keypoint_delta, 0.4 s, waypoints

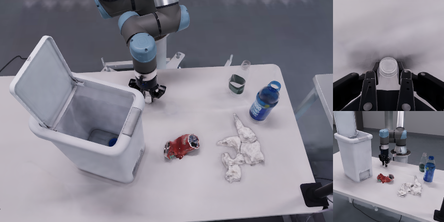R -66 938 570, 0 100 0, -96 0 26, 32. Camera 953, 0 88 48, 100 0 0

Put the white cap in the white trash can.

R500500500469500509530500492
